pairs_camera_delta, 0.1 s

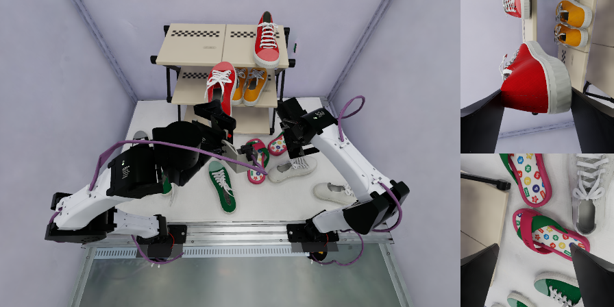R 229 -49 744, 32 2 95, 24 97 -10, 87. L -28 -92 477, 56 -61 57, 0 68 73, 73. Camera 849, -1 -50 -86

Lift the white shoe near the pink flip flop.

R: position x=+4 y=+29 z=+20 rotation rx=-8.9 ry=+0.9 rz=-2.1 grip=+1 | L: position x=+16 y=-34 z=-5 rotation rx=+2.9 ry=-3.9 rz=+1.9 grip=-41
